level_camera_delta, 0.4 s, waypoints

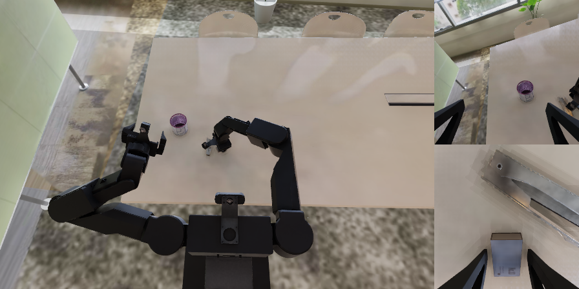R -2 1160 619, 0 100 1, -40 -1 92, 45. L -269 751 475, 4 32 95, 94 32 -15, 100. Camera 1173, -2 88 48, 100 2 0

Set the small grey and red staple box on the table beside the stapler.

R500427500501500501501 L500500500500500500499
